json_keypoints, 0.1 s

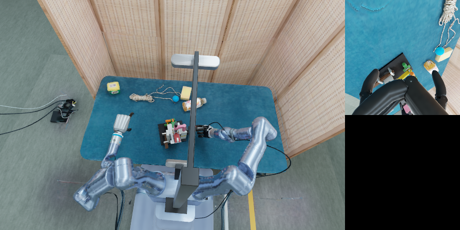R 392 -77 126, 44 89 9, 52 -17 -84, 89, tips -41 82 131, -51 154 137, -53 87 95, -55 85 65, -70 83 53. L 369 316 178, 37 -51 -77, 86 -11 49, 87, tips 29 82 135, 43 154 140, 38 76 82, 48 74 63, 62 70 51. Camera -155 32 1297, 47 2 -88, 8 -100 2
{"right": {"points": [338.9, -184.2, 115.9, 363.9, -67.6, 171.9, 420.0, -86.5, 80.9], "thumb": [-41.3, 82.3, 131.2], "index": [-51.0, 153.5, 136.6], "middle": [-52.5, 86.9, 95.1], "ring": [-55.1, 84.7, 64.8], "little": [-70.4, 82.8, 53.1]}, "left": {"points": [324.5, 377.9, 270.7, 415.7, 310.3, 204.5, 323.0, 322.5, 151.5], "thumb": [29.3, 81.7, 135.4], "index": [43.2, 154.0, 140.1], "middle": [38.2, 76.0, 82.4], "ring": [48.3, 74.5, 63.3], "little": [62.4, 70.0, 51.2]}}

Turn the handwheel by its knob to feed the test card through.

{"right": {"points": [327.8, -187.9, 129.1, 351.7, -70.9, 187.2, 410.7, -91.0, 92.0], "thumb": [-41.2, 82.5, 131.0], "index": [-51.1, 153.0, 136.7]}, "left": {"points": [324.3, 377.7, 270.7, 417.4, 309.9, 205.4, 321.3, 322.7, 150.4], "thumb": [29.2, 82.0, 135.2], "index": [43.3, 153.5, 140.1], "little": [62.3, 70.0, 51.1]}}
